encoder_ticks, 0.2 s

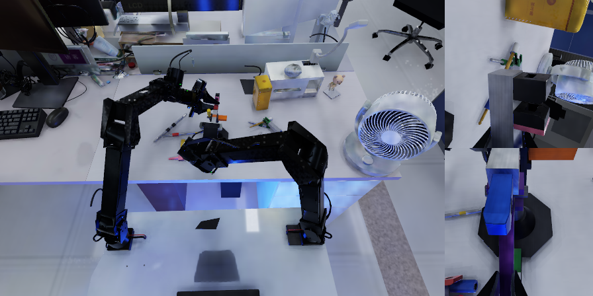R joints 62 108 69 -23 48 57, 305 7 91, 79 -7 -62, -10 -99 -2, 10. L joints -17 134 109 -27 59 -48, 473 -8 114, 1 -91 -41, 17 -40 90, 20. Camera -195 -25 835, 54 0 -84, -3 -100 -1
2757,3275,2834,1784,2594,2696,10,1852,3577,3289,1737,2716,1504,20

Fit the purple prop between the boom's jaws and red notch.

2769,3293,2796,1878,2662,2671,0,1852,3586,3302,1717,2723,1493,19
